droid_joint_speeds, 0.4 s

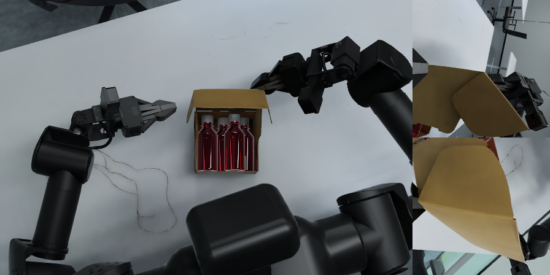R joints -3 -49 8 -112 0 -24 69, 365 -158 228, 12 82 -57, 71 33 62, 0. L joints -13 39 -25 -106 32 22 -62, 380 53 184, -1 -97 -25, -98 -4 20, 0. Camera 101 43 1382, 16 -4 -99, -28 -96 0

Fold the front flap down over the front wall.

[0.00, -0.01, 0.00, -0.02, 0.01, -0.02, 0.01, 1.00, 0.07, 0.02, 0.03, -0.05, 0.03, 0.00, 0.02, 1.00]
